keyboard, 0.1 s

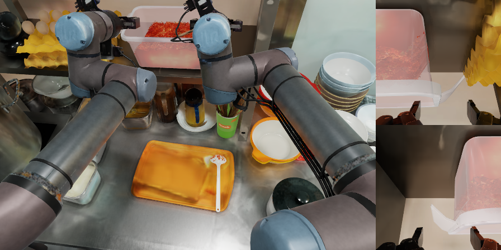R 68 460 738, 12 45 88, -99 0 13, 70. L -227 465 780, 12 45 89, -99 0 13, 70. Camera 957, -4 80 60, 100 5 0

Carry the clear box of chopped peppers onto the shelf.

R> a1 r2 s5 L> a1 r3 s5 i1
